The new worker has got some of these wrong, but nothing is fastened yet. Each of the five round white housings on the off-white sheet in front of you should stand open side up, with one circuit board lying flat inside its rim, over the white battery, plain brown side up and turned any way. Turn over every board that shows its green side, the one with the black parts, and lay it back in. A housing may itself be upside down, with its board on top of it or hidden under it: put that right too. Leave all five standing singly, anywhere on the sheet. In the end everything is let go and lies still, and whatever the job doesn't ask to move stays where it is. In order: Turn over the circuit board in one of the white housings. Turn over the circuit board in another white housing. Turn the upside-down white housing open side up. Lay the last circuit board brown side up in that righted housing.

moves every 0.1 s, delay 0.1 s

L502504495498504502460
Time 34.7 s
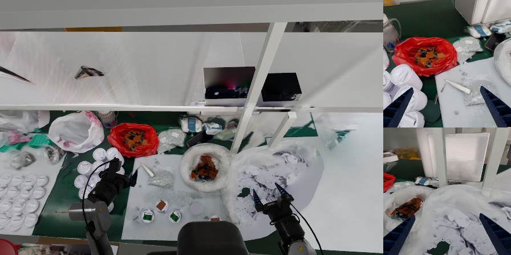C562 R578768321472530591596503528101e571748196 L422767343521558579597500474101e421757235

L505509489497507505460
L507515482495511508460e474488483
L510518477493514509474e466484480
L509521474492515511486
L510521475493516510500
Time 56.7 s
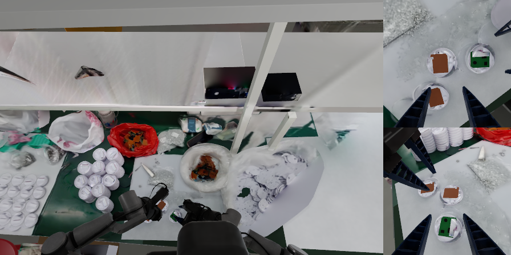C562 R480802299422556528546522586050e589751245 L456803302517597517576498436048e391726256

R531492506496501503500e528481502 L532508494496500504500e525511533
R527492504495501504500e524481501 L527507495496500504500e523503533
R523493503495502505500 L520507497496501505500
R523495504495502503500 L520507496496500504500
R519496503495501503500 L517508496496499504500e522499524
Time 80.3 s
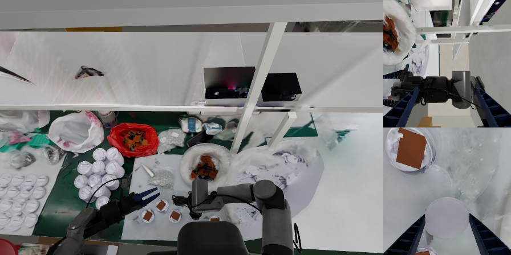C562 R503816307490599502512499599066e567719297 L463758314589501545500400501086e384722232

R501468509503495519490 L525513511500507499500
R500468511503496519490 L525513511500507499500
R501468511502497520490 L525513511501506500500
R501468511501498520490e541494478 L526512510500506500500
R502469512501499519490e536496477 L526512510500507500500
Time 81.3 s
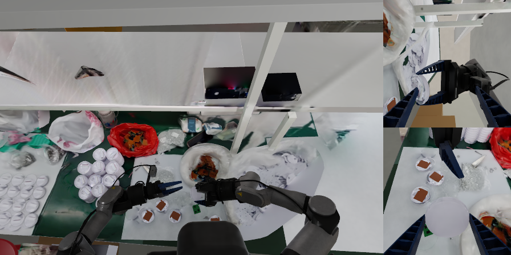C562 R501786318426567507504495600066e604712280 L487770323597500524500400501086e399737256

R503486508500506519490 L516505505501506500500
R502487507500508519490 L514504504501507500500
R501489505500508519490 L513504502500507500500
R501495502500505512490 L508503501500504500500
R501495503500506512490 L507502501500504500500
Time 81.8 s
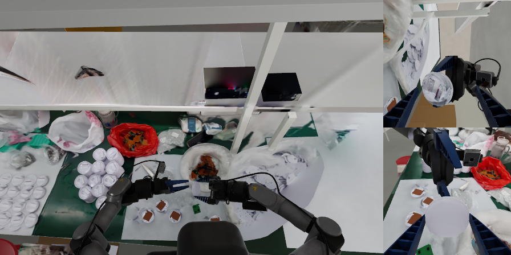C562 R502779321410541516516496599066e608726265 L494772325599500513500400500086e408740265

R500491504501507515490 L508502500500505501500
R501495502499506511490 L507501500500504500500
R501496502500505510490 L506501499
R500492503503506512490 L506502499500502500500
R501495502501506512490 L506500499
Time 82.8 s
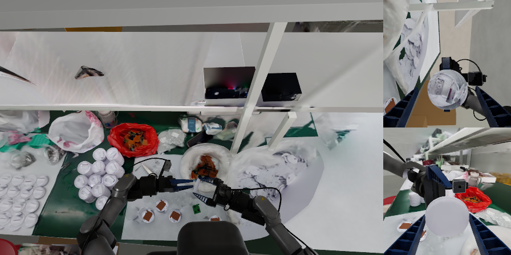C562 R502774323407501536536500593066e596747244 L499773325600500507500400500086e412740269

R501497501 L502501498
R500498500 L501501499
R500497501
R500497501
R500497501
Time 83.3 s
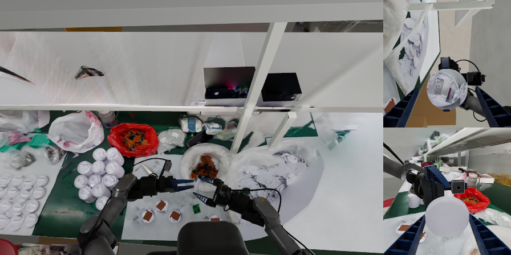C562 R502774324407500537537500593066e595748242 L499773325600500507500400500086e413740269

R500498500
hold
hold
hold
L504500499
L507499498
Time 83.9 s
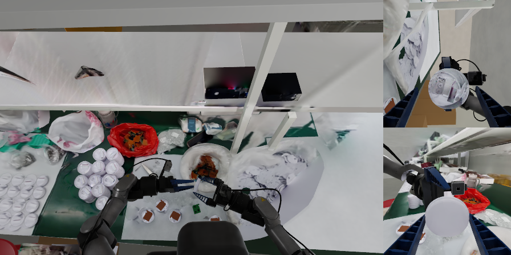C562 R502773324407500537537500593066e595748242 L500773325600500507500400500086e413740269

L506499498
L504500498
L504500498
L505499498
L505499498
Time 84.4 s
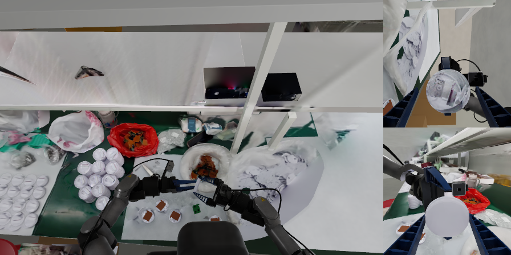C562 R502773324407500537537500593066e595748242 L502773324600500507500400500086e413740269

L505499498500501500500
L504500498
L502500499
L501500500
L500500500500500500467
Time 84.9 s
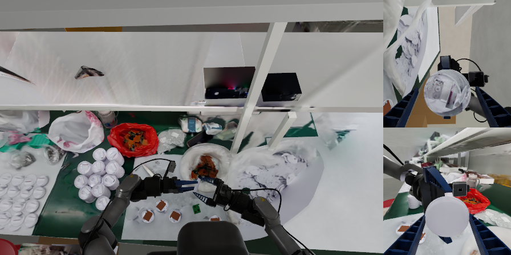C562 R502773324407500537537500593066e595748242 L504772323600500506500400500086e413740269

L500500500500500500467
L500500500500500500480
L500500500500500501488
L500500500500500501488
L500500500500500500488
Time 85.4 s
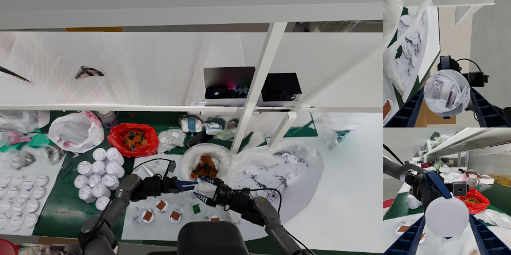C562 R502773324407500537537500593066e595748242 L504772324600500506500400500067e413740269

hold
hold
hold
hold
R499500500500500500517
R499500500500500500517
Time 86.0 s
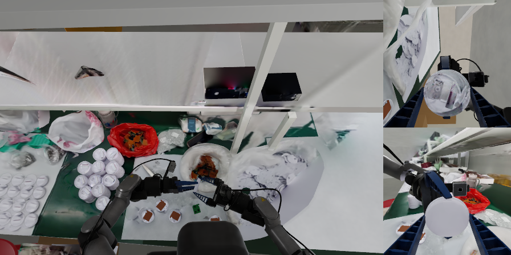C562 R502773324407500537537500593068e595748242 L504772323600500506500400500067e413740269

R500500500500500500512
hold
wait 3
R506502498500498495500 L497505496503502503490
R513504495499497491500 L495509492506504506490
R515508496500496486500 L494515484510506510490
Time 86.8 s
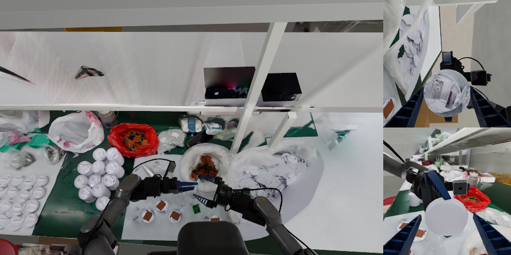C562 R505774323406506535535499594081e599745244 L503775322600504503504400496067e412739269

R514514495500494483500 L496519478513507512490
R512515497500493482500 L496522476513508513490
R510517499500494482500 L497523475513508513490
R508517499500494482473 L497522476513508513490
R507518499500493482473 L498522475513508512490
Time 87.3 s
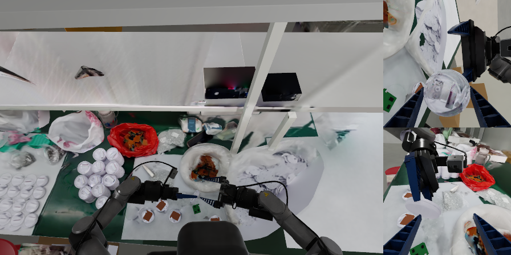C562 R511783321410535525524491597070e608732254 L501786310596527494524407471067e405735268

R506516500500493482485 L498523476513508512490
R505515501500494482500 L498523476513508513490
R504512501500493482500 L498523476513508513490
R503511501501493482500 L498523477513508513490e493494497
R502509502501493482500 L498522479513508513490e495493500
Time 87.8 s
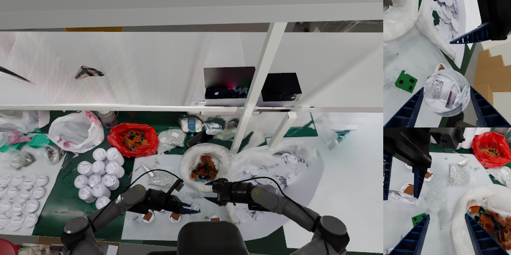C562 R513791321422561516511488599055e610719267 L500797300587548491538423449067e401730267

R502507501500493483500 L499519481513508512490
R502506501500493482500e486490523 L499517484513509512490
R500506501500493482500e483495522 L499516486513509512490
R498505501500493483500 L499514489513509513490
R499505501500493483500 L499513489513509513490
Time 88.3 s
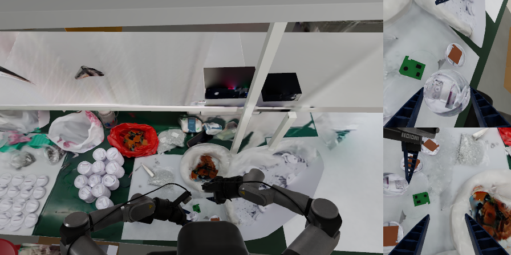C562 R515796321445583508496488599055e604712280 L499807292572569494544447428067e400725270

R500503501500496490500 L500511492514509512490
L500510493514509512490
R502501500 L501505496508506507490
L502504497508506507490
L500507499510506510490
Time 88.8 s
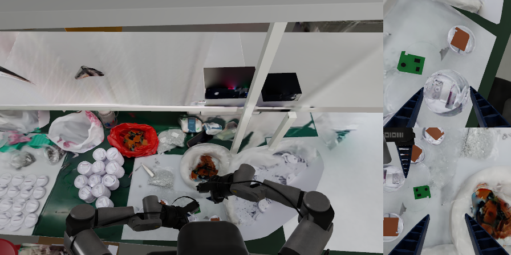C562 R515796322454589505490489599055e599711285 L498813289557582501543472414067e403723276

L504502497507505506490
L502502498507504506490
L500504500509505508490e508513498
L503503498508505507490
L502503500506504505490
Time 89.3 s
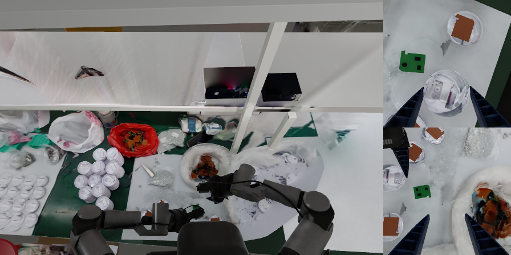C562 R515796322454589505490489599055e599711285 L498816288545589510537491408067e407728276

L502504500505503504490
L500505499504502504490
L501502498502502502490
hold
hold
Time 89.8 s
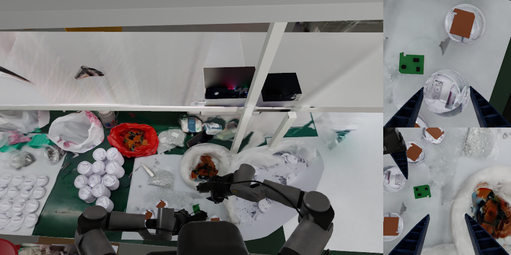C562 R515797322455589505490489599055e599711285 L498817288540591514534500406067e410731276

hold
L500502500
L499504500
L498506500
L499506500
L499506500
L500505500
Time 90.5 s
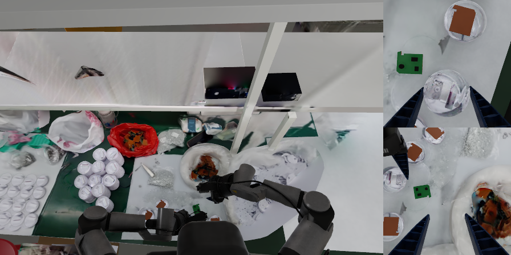C562 R515797322455589505490489599055e599711285 L498819288540591514533500406067e410732276

L499505500
L500505500
L499505501
L500505500
L500503500
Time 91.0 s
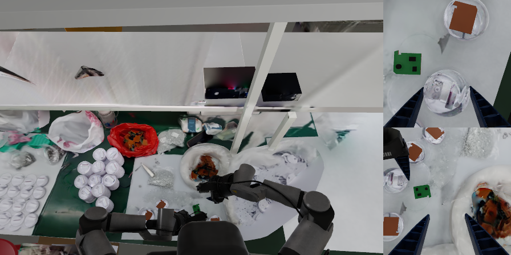C562 R515797322455589505490489599055e599711285 L498821288540591514533500406067e410733275

L500500500
L500500500
hold
hold
hold
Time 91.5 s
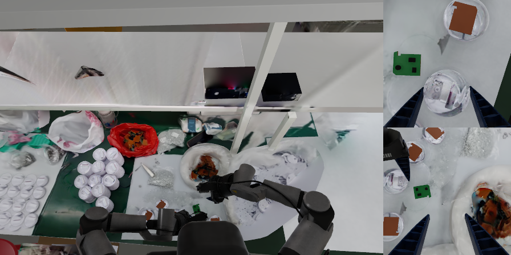C562 R515797322455589505490489599055e599711285 L498821288540591514533500406067e411733275

hold
L500500500500500500514
L500500500500500500514
L500500500500500500511
hold
hold
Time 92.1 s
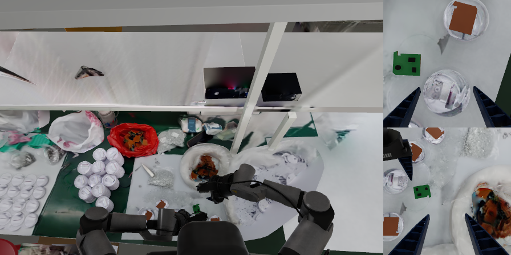C562 R515797322455589505490489599055e599711285 L498821288540591514533500406080e410732275

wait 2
L499493501500499499500
L498486502499499498500
L491479510497495494500
L485474517495492491500
L486484515497494495500
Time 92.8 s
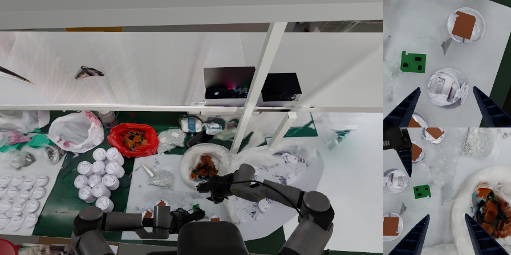C562 R515797322455589505490489599055e599711285 L495814290546588512539492408080e405727275

L486486516497494494500
L483484518495493491500
L480488521497493495500
R496503496500499498500 L482489520497494494500
R493505492500499497500 L480486522495493492500
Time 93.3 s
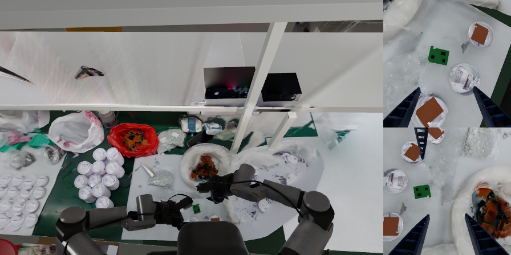C562 R515797322455589505490489599055e599711285 L489808297554583510546481413080e397717272

R491504491 L478492520497493495500e489485493
R491505489500497496500 L481492519497493494500e490490491
R489508486500497493500 L480490519494491491500
R484508484500496492500 L476490525493488490500
R486509484499496492500 L479491522493488490500
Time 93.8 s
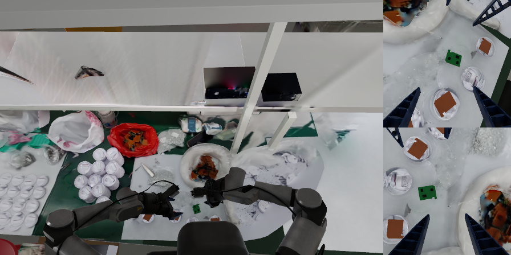C562 R511801316465594504486491599055e592713289 L479802308566575511553464423080e391711268

R486510485499496493500 L481493518493489490500
R487511486500497492500 L483494516493489490500
R488512486500497492500 L486495513493489490500
R487512486500496492500 L488495512493490489500
R490512489500497492500 L489496510493490489500
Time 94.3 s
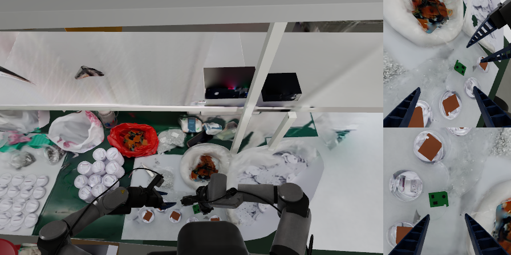C562 R506807309479598502480494598055e580717294 L472798315576563515557445439080e389716260

R491511491499497493500 L490498510493489490500
R494511493499497492500 L492498508493490490500
R495511494500497492500 L492498507494490489500
R496506496500498496500 L495499504496494494500
R498506498500498495500 L496500503496494494500
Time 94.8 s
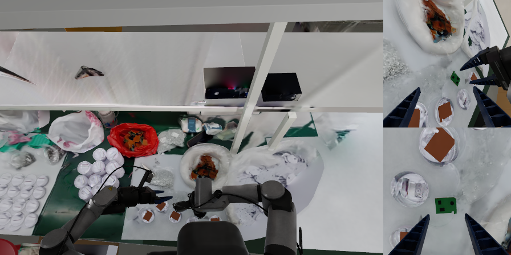C562 R503812306491600501475497597055e569719297 L468797319583551521555429456080e389723256

R499507499500498493500 L496498505495493492500
R496505497499498496500 L495501503496494494500
R498504498499498498500 L496499504496494495500
R500505499500499497500e490495503 L496498504496493493500
R499505498500499497500e489494504 L496499503496494493500
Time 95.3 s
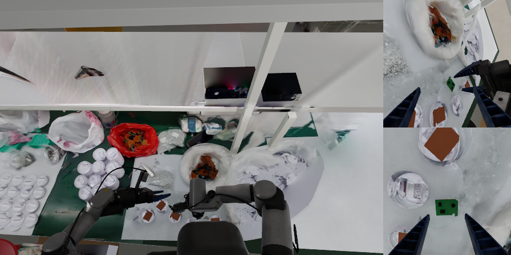C562 R503814306499600500473500596055e563720297 L467796321586544526551421466080e390726253

R498504500 L497501501498497497500
R498504499
R499505499
R499504498
R499502498
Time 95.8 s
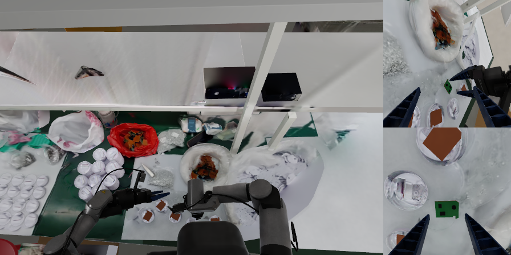C562 R503816306501600500472500596055e561719298 L466796321587541529548418470080e391728252

R498500498
R498500499
R498500499
R498500499
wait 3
R500502500
R501504500
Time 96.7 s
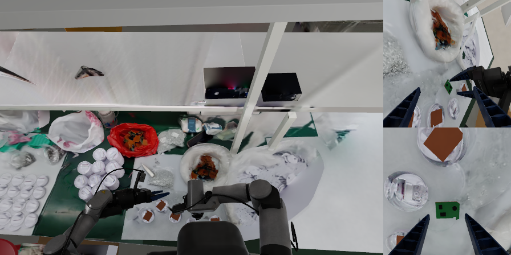C562 R503817306500600500472500596055e561720298 L466796321587541529549418470080e391728252

R502505501
R502504501
R502504501
R501505500
R501506500
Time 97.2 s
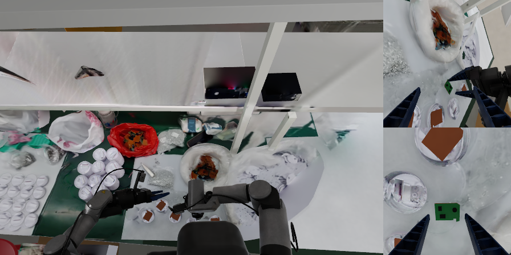C562 R503818306500600500472500596055e561720297 L466796321587541529549418470080e391728252

R500505500
R501505501
R501505501
R501504500
R501504500
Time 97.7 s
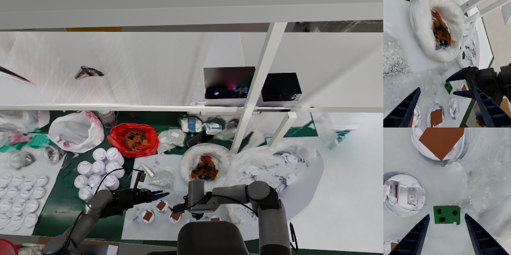C562 R503821306500600500472500596055e560722297 L466796321587541529549418470080e391728252

R501504500
R501504500
R500504500
R501503500
R501501500
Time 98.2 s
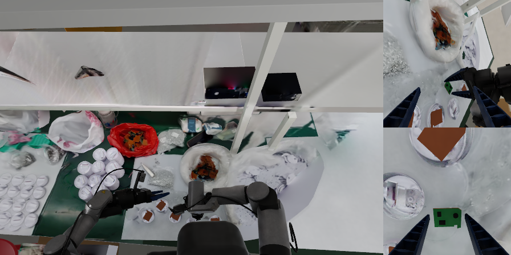C562 R503822306500600500472500596055e560723296 L466796321587541529549418470080e391728252

hold
hold
R501501501500500500474
R501501501500500500474
R501501501500500500485
R500498500500500500490
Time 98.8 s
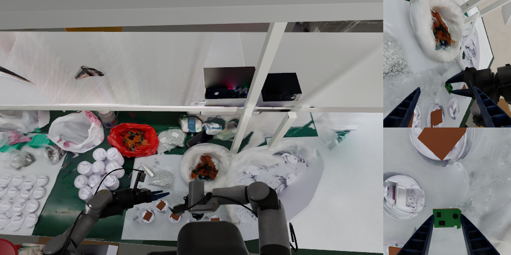C562 R503822306500600500472500596040e560722296 L466796321587541529549418470080e391728252

R500498500500500500490
R500498500500500500490
R500491501500500501490 L506495501499500498467
R500485502500500503490 L511490501498499496467
R499475505499502510490 L515486502496499494479
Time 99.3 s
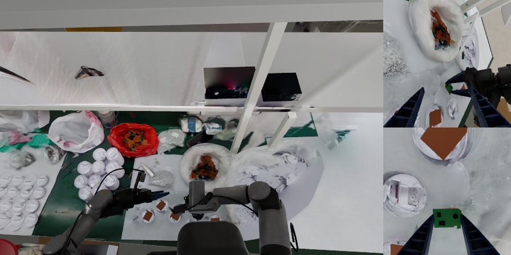C562 R503820306498600500472500596040e564721296 L467794321587539529547417471051e391728252

R498469508499504517490 L516485501496499493500
R500466511499505519490 L517485501496500492500
R501467510498505519490 L518485501496500492500
R500467512498505520490 L517485503496499493500
R500468512499505520490 L517485502496499492500
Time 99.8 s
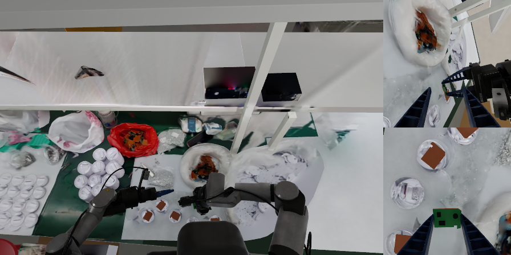C562 R502804310466594498479494598040e583715293 L475787322591530527537409479047e392729253

R501468513499505519490 L518485502496499492500
R501468513498505519490e533500478 L518486502495499492500
R501471514498505519490e529504477 L518485502496499492500
R501474512498506519490 L518486502496499492500
R502478511498506519490 L518487502496499492500
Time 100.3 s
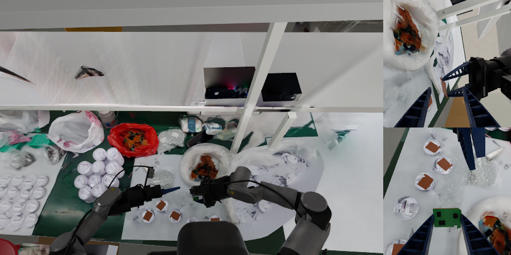C562 R502788316435576500489491599040e599715283 L484780323594520527524404486047e395732254

R502480510498506519490 L518487502496500493500
R502484510498506519490 L517488502496500492500
R502485509498506519490 L516490501496499492500e509512499
R502488508497506519490 L514493501495499492500
R501489506497505520490 L512494501496499493500
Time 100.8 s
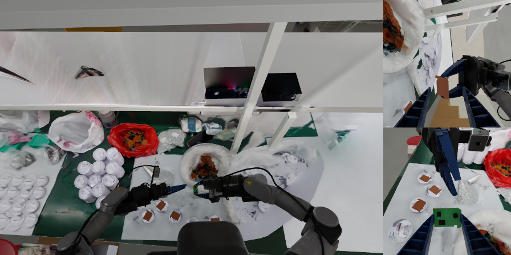C562 R502779321413550504500491600040e605722272 L492775323596509527511401493047e398736255

R501494503498504512490 L507497501497499496500
R501495503498504512490 L506498501497499495500
R499490504499503515490 L507498501496499494500
R501496503497503511490 L506499501497500495500
R501495504498503511490 L504499501498500497500
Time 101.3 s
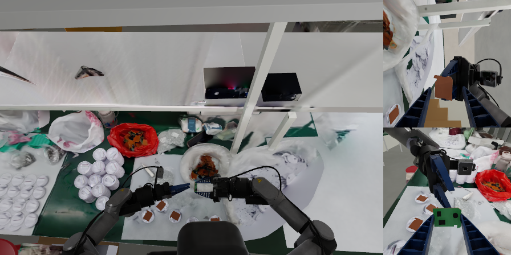C562 R502776322405530508506494600040e603733264 L495774323596503528504400498047e401740255

R500493504499503513490 L505499501499499497500
R500495503498504513490 L506498501499499497500
R500495503498503513490e485520488 L505500501
R500494503499503513490 L504500501
R501493504499504514490 L505500501
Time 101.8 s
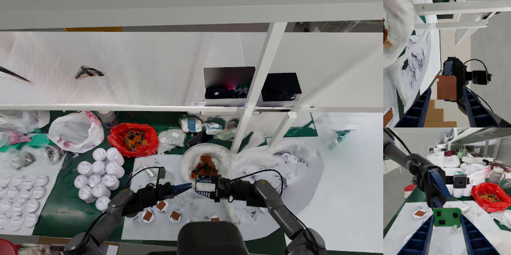C562 R502774323401509512512498599040e597741259 L497773324596500529500400500047e403742255

R501496503499502508490 L504500500
R501499502 L503499499
R500497502 L502500499
R500497501
R500497501
R500497501
R500498501
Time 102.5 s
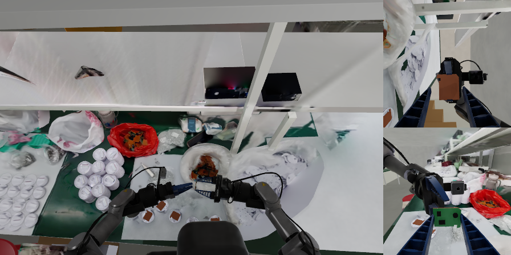C562 R502773324401501514514500599040e594745257 L498773324596500529500400500047e404742255

hold
hold
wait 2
L503499500
L506498500
L506497499
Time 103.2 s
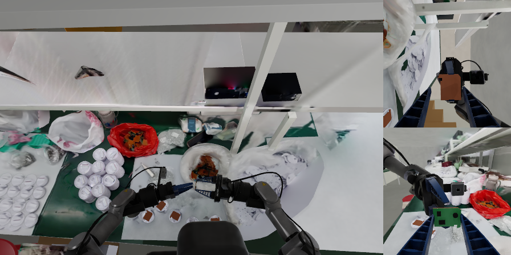C562 R502772324401500514514500599040e594745257 L499773324596500529500400500047e404742255

L505498499
L505498500
L505498499
L505498499
L506498499
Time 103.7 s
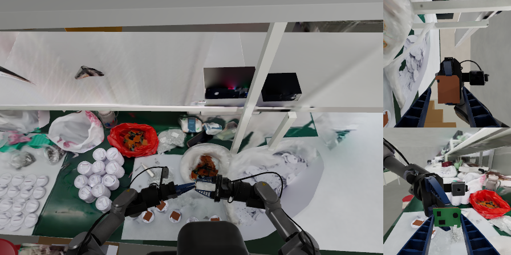C562 R502772324401500514514500599040e594745257 L501773324596500529500400500047e404742255

L506498499
L503498499
L501499500
L501499500500501500473
L500500500500501500473
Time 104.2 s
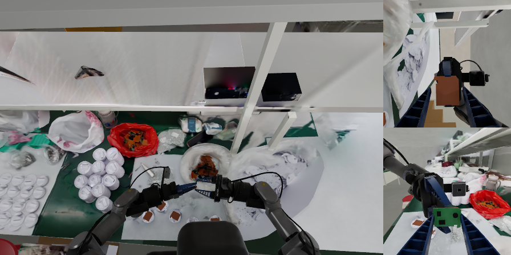C562 R502772324401500514514500599040e594745257 L503772324596500529500400500042e405742256

L500500500500500500484
L500500500500500500490
L500500500500500500490
L500500500500500500490
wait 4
R500500500500500500518
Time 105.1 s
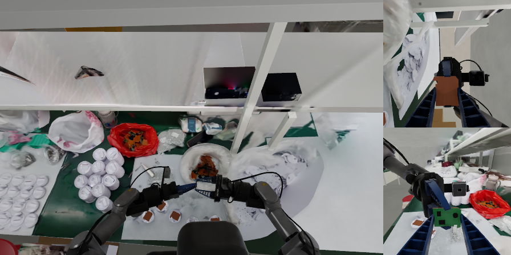C562 R502772324401500514514500599040e594745257 L503772324596500528500400500031e405742256

R500500500500500500518
R500500500500500500513
hold
hold
hold
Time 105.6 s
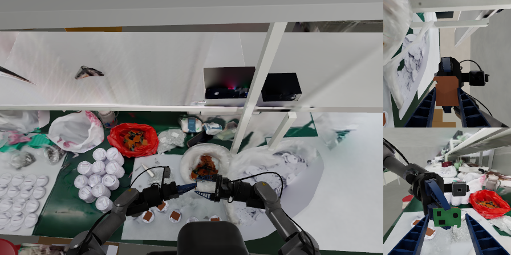C562 R502772324401500514514500599057e594745257 L503772324596500528500400500031e405742256

hold
R504500499 L497504495502503503490
R509500498 L494508490504507506490
R512500498 L494512488507510509490
R512501498 L496514486510512511490
R512501498 L498514484510513511490
R511502499 L498514485510513511490
